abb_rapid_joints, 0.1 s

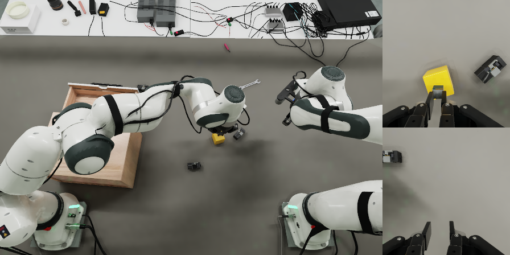R joints 13 -16 -4 -159 -2 142 -33, 371 -460 152, 0 0 -100, 72 -70 0, 31. L joints -51 54 -20 -67 19 118 -74, 330 -164 97, 0 0 -100, 2 -100 0, 16. Camera -54 -17 1074, 39 -1 -92, 0 -100 1
T_ROB_R: MoveAbsJ [13.0,-16.5,-3.8,-158.9,-2.3,142.5,-33.4], vmax, fine, tool0;
T_ROB_R: g_MoveTo 30.8;
T_ROB_L: MoveAbsJ [-51.4,54.2,-19.9,-66.7,18.5,118.1,-73.7], vmax, fine, tool0;
T_ROB_L: g_MoveTo 16.2;

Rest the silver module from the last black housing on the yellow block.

T_ROB_R: g_MoveTo 31.1;
T_ROB_L: MoveAbsJ [-51.1,53.8,-20.0,-67.6,18.3,118.5,-73.8], vmax, fine, tool0;
T_ROB_L: g_MoveTo 0.0;
